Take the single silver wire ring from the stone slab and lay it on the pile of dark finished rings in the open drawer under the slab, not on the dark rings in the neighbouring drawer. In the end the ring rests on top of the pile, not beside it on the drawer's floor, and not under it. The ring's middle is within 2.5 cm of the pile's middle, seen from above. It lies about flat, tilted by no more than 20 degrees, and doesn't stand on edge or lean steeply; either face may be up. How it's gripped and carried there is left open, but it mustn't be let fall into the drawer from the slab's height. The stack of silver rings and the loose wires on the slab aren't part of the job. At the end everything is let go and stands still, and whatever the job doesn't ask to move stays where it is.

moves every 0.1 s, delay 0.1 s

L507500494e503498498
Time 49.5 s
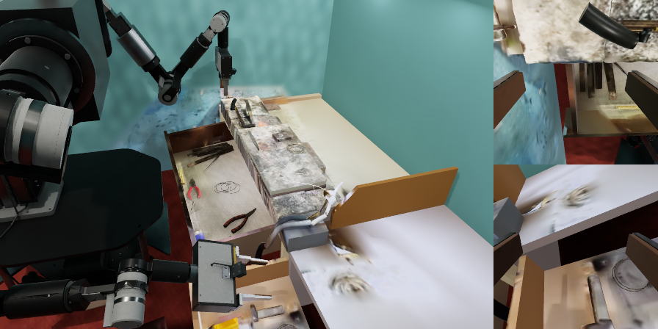C534 R509670384590537521508532406075e359650348 L471652618498600502524502403075e418638610

L524500475498503499500e513492493
L544498450497506498500e523484487
L556497428497506498500e533475482
L558496411496506499500e538468476
L552494400497506500500e541461472
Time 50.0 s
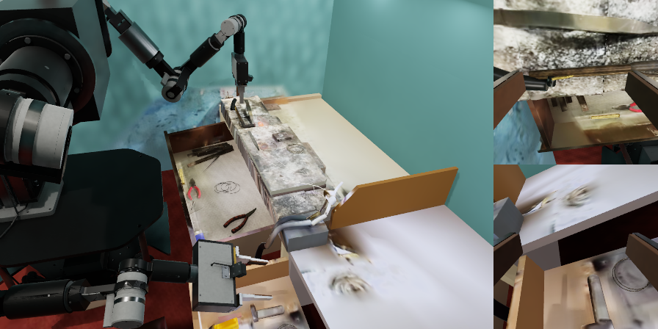C534 R509670384590537521508532406075e359650348 L492652591500600497517497401075e428629603

L542495396499504501500e540455469
L532497402501500501500e536453467
L523498416502497501500e530453467
L515500432503495500500e524456470
L511501450504494499500e517462474
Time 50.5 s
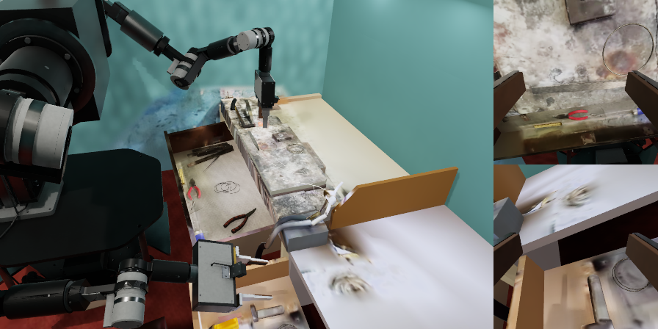C534 R509670384590537521508532406075e359650348 L511651539499600496517496401075e447606587

L509500468503495499500e511471479
L505499483502496499500e506482488
L502500494e502493495
hold
hold
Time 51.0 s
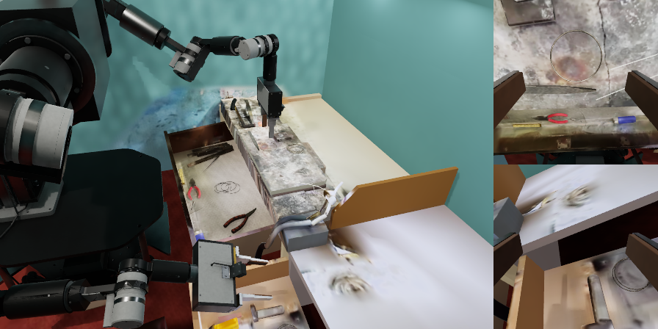C534 R509670384590537521508532406075e359650348 L515652527500600500524500403075e452596579

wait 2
L502514500500494500500e498506498
L504541500500483500500e493518493
L503546500500481501500e492520493
L500522500500492501500e496509496
L499503500
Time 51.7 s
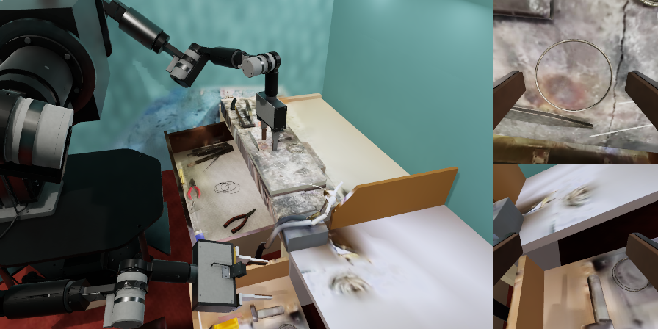C534 R509670384590537521508532406075e359650348 L516665527500600500543500410075e450601577

hold
hold
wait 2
L500502500
L500503500
L500503500
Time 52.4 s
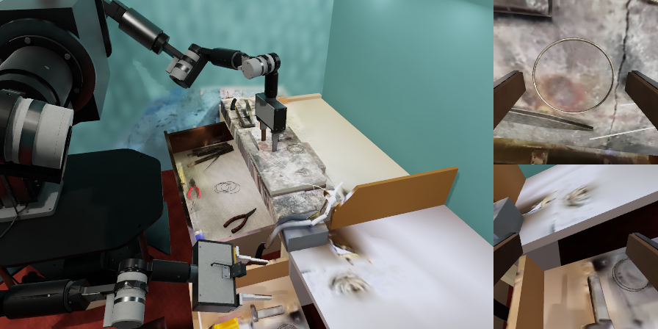C534 R509670384590537521508532406075e359650348 L516666526500600500543500410075e449601577

L500502500500500500495
L500502500500500500495e497506496
L500502500500500500493e497506496
L499501499500500500493
L500500500500500500493
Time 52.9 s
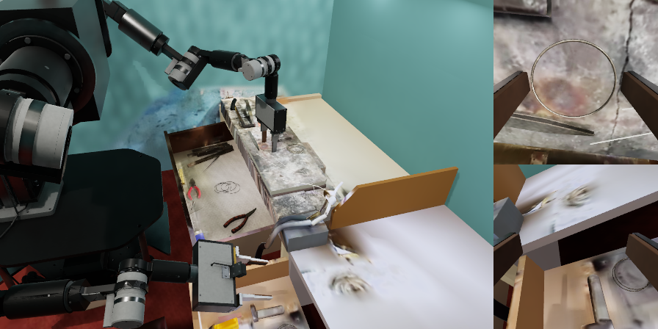C534 R509670384590537521508532406075e359650348 L516667527500600500543500410067e449603576

L500501500500500500493
L500501500500500500493
L500500500500500500493
L500500500500500500495
L500500500500500500495
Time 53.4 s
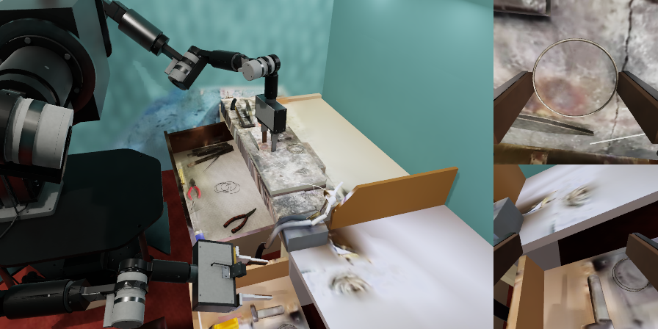C534 R509670384590537521508532406075e359650348 L516667526500600500543500410061e449603576

L500500500500500500507
hold
hold
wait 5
L499492500
L498484500
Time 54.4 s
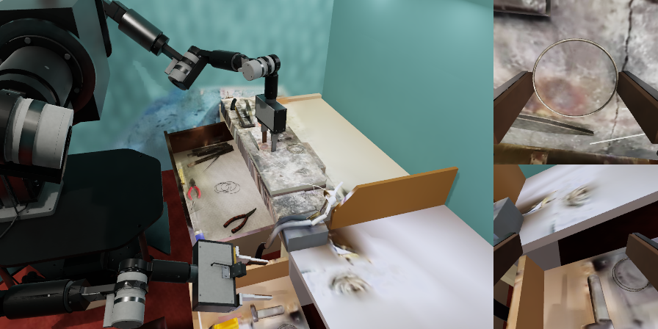C534 R509670384590537521508532406075e359650348 L516666526500600500543500410061e449603576

L485481499500502498500
L472480499501504497500
L462479500502505496500
L456475499502506495500
L456474499501506495500
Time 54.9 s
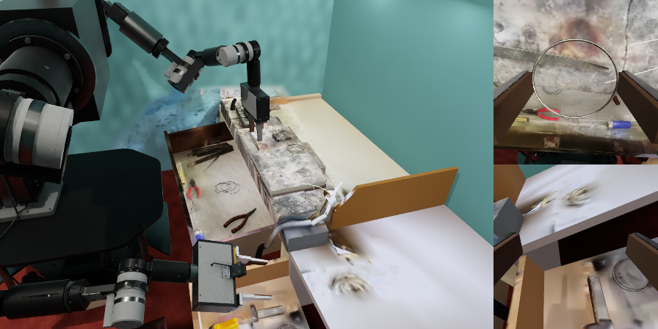C534 R509670384590537521508532406075e359650348 L502654526505600502537500407061e446609582

L456474499501506495500e488522500
L456474498501506495500e488521493
L456474496501506495500
L462477498501505496500
L469481498500504497500
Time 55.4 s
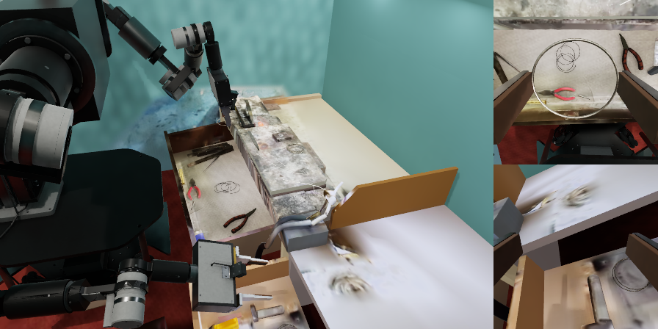C534 R509670384590537521508532406075e359650348 L477640526515599505526501403061e441618583

L484490499
L498498499e497504495
Le498503496
hold
hold
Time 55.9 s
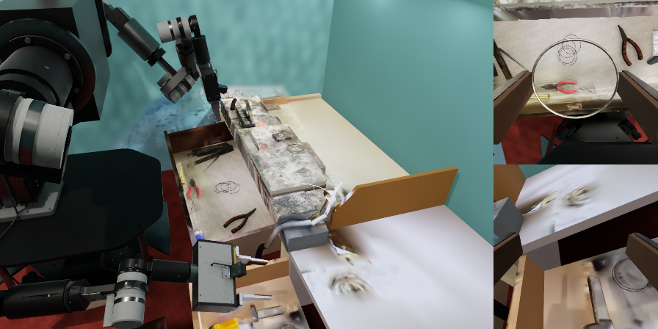C534 R509670384590537521508532406075e359650348 L471636525517599504523500403061e440620581

hold
L501505499e498503501
L505521497499499501500e493510504
L510540496498497502500e487518509
L513558497498497503500e481525513
L513572500498497502500e476530515
L511582505e471532516
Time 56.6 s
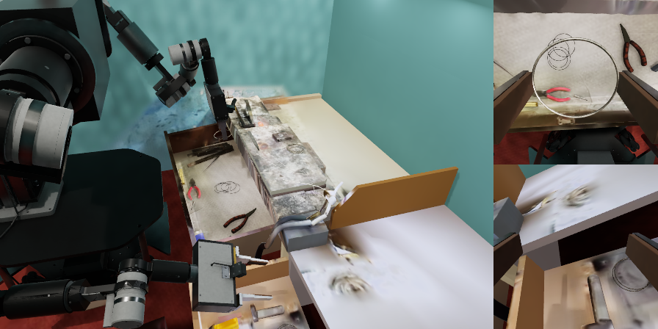C534 R509670384590537521508532406075e359650348 L477657523514599501527497404061e434628585

L507588511e469531516
L501588515502501501500e468529515
L496582518503502500500e470525513
L493570518503503500500e473520512
L491553516503503500500e479515509
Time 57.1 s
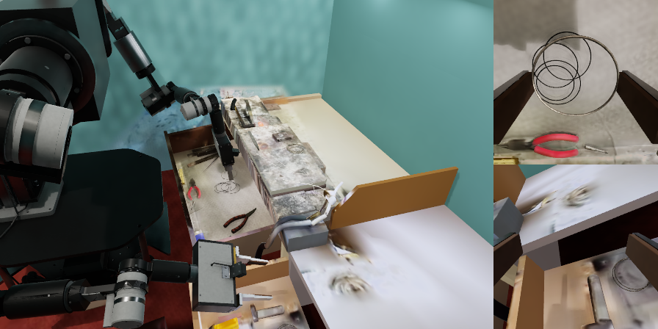C534 R509670384590537521508532406075e359650348 L479702529515599502526498403061e418643593

L493531510e486509506
L497511504e495504502
L499502500
hold
hold
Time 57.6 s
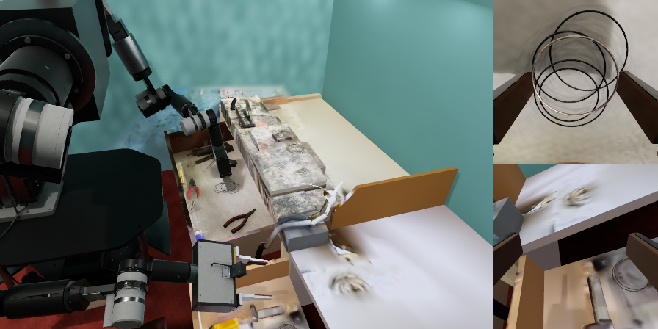C534 R509670384590537521508532406075e359650348 L477714533515599504524500403061e412647594

hold
L500502500
L500504500
L500504500e485511488
L500503500e481514483
L498502498499500500514
L499500499500500500514
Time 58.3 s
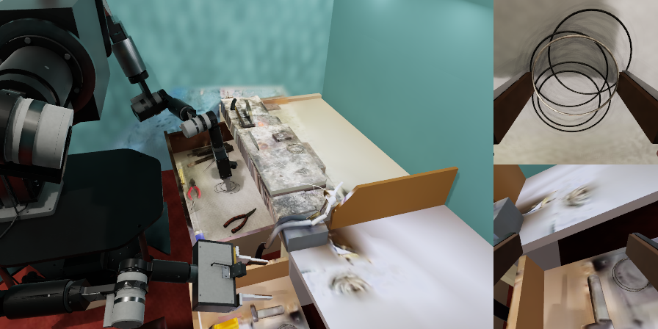C534 R509670384590537521508532406075e359650348 L477715533515599504524500403065e408650591

hold
hold
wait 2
L499493500
L497485500
L493471498e489507486
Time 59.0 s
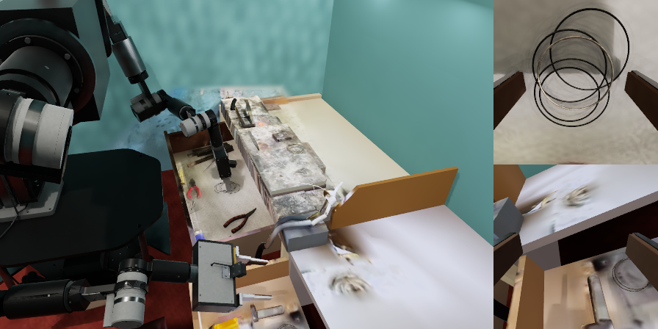C534 R509670384590537521508532406075e359650348 L476713533515599504524500403074e408650590

L490459497e487508480
L490460494
L492462496
L496479498e498501490
L500496499e495503492
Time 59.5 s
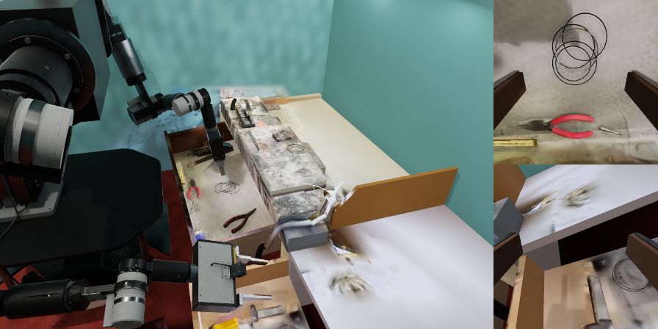C534 R509670384590537521508532406075e359650348 L472694532515599504524501403074e406652584

hold
hold
hold
hold
hold
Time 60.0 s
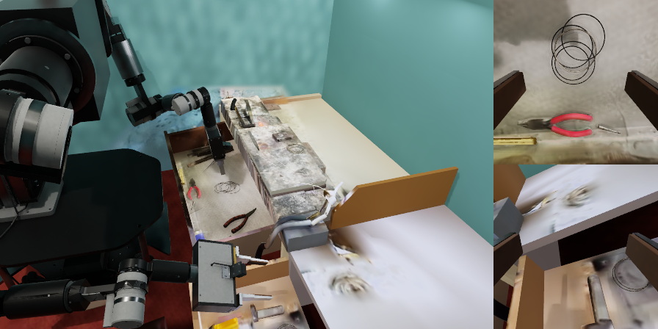C534 R509670384590537521508532406075e359650348 L472693531515599504524500403074e405652582

hold
hold
hold
hold
hold
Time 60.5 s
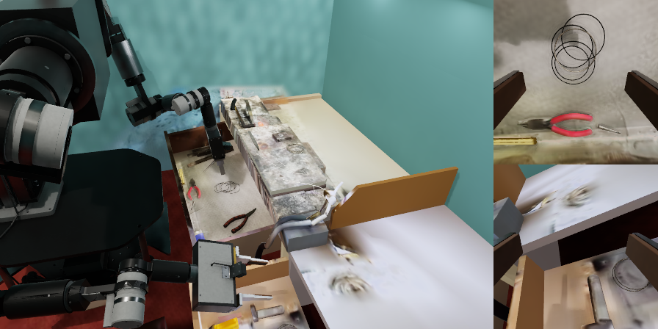C534 R509670384590537521508532406075e359650348 L472693531515599504524500403074e405652582

hold
hold
hold
hold
hold
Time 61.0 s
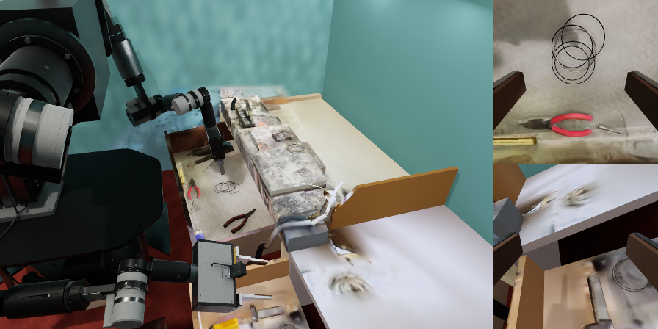C534 R509670384590537521508532406075e359650348 L472693531515599504524500403074e405652582

done
